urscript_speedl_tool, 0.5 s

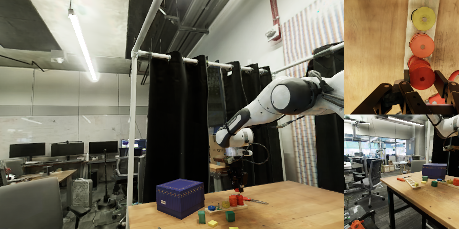R 331 281 922, -1 100 -3, -31 3 95, 36. Camera 369, 1 -14 99, 100 5 0

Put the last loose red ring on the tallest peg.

speedl(in_tool([-0.001, 0.000, 0.005, 0.00, 0.00, 0.00]), a=5)
rq_move(255)
